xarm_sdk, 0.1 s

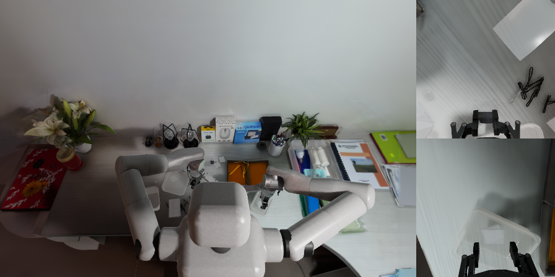R 275 -247 53, -1 0 -100, 100 -8 -1, 48. L 387 102 38, 0 0 -100, -83 56 0, 21. Camera -140 40 1234, 57 0 -82, -1 -100 0
right.set_servo_cartesian([274.8, -246.6, 52.8, -179.5, -0.2, 85.3])
right.set_gripper_position(578)
left.set_servo_cartesian([387.3, 101.9, 37.9, 180.0, -0.3, -124.0])
left.set_gripper_position(255)

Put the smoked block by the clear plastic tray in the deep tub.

right.set_servo_cartesian([276.0, -247.5, 65.3, -179.8, -0.2, 85.2])
right.set_gripper_position(585)
left.set_servo_cartesian([388.9, 101.7, 51.9, 180.2, -0.3, -123.8])
left.set_gripper_position(0)
